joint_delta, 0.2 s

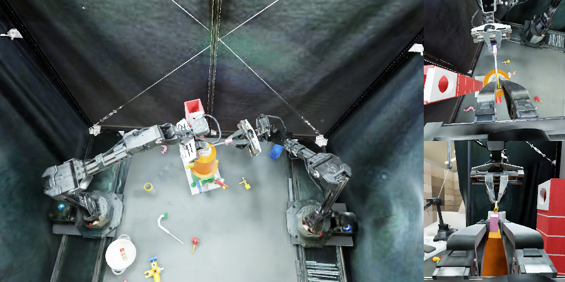R joints -59 14 21 112 95 -127, 239 -79 326, -37 87 33, 92 39 2, 9. L joints 26 0 -14 -5 58 7, 205 15 364, 23 -67 -71, -95 -32 -1, 3. Camera -207 7 1226, 44 -2 -90, 4 -100 4

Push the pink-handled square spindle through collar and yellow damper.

R500500500500500500498 L504497511497493505497
